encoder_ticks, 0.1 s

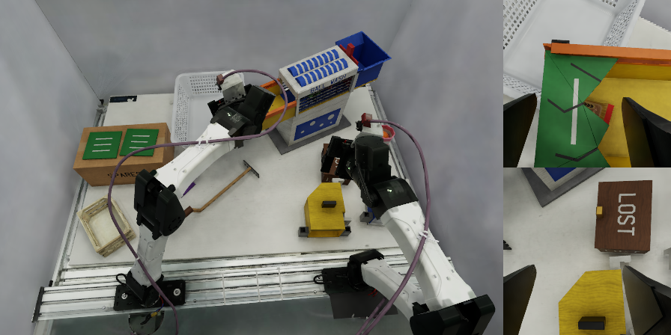R joints 11 52 50 -32 9 20, 285 -262 216, 84 0 -54, -12 -97 -20, 84. L joints -44 122 121 -44 -53 -47, 466 29 239, 86 28 -42, 37 -92 14, 82. Camera -141 10 932, 51 -3 -86, -7 -100 -1
2178,2635,2620,1687,2151,2274,84,1551,3432,3424,1550,1448,1516,82

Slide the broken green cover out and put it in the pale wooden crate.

2178,2635,2620,1687,2151,2274,84,1557,3427,3398,1581,1453,1526,83
